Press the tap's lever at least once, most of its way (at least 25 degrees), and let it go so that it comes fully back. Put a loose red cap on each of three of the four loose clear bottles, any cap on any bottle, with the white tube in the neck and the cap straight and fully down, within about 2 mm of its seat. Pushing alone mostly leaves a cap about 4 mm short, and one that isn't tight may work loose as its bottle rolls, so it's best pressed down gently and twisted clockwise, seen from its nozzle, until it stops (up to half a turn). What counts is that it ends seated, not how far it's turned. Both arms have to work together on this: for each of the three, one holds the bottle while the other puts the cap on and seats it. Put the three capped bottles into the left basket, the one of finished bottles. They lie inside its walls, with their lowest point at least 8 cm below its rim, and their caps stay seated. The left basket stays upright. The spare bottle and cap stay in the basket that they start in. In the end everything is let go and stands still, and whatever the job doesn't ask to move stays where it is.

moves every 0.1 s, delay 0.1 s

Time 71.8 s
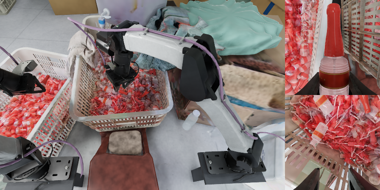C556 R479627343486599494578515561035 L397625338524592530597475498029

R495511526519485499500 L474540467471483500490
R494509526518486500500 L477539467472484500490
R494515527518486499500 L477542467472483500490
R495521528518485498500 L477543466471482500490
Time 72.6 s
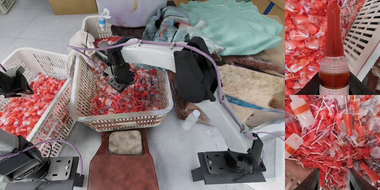C556 R480640352494599515559491580035 L376639342511598519594484531029

R495531529515487496500 L488550463471482498490
R495530530515488497500 L491552462471481497490
R495526529513490498500 L494551461472483497490
R496516523510493499500 L499555459472482496490
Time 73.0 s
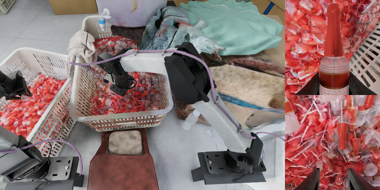C556 R480651357497597524548480585035 L367649345506599512588489547029

R495506518508496501500 L504554458472483496490
R495498515507498502500 L507549458474485496490
R495496513506499503500 L512545456476489496490
R497496511505500502500 L516540455478493495490
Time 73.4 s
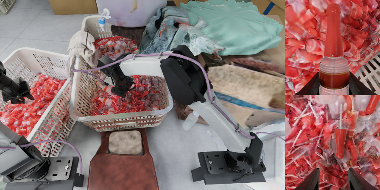C556 R480654359497596527545477586035 L364660346505600506580492559029

R498496510504500502500 L517538456479496495490
R498496509503500502500 L518537455479497494490
R499497506 L519533455480498494490
R500497505 L519529455480499494490
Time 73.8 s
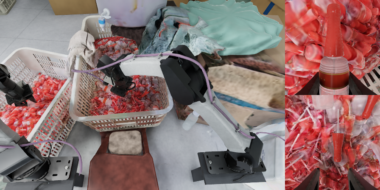C556 R479654360496595530545475586035 L363666346505600506579493561029

R501497503 L520528454480499494490
R500497502 L521529453479499494490
R499497500 L521530452479499494490
R499497500 L521530452479499493490
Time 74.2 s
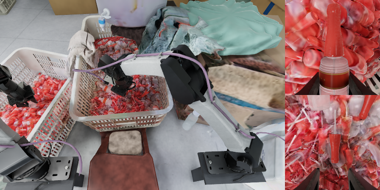C556 R479654361496595530545475586035 L363668347504600506579493561029

R499497500 L522526452479499493490
R499497500 L522523452479499493490
R499497500 L522521452479499493490
R499497500 L522520452479499493490
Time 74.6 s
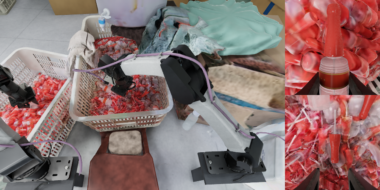C556 R479654361496595530545475586035 L363670347504600506579493561029

R499497500 L522520451479499493490
R499497500 L522518454480499493490
R499497500 L520511460483499494490
R499497500 L517505468487499495490
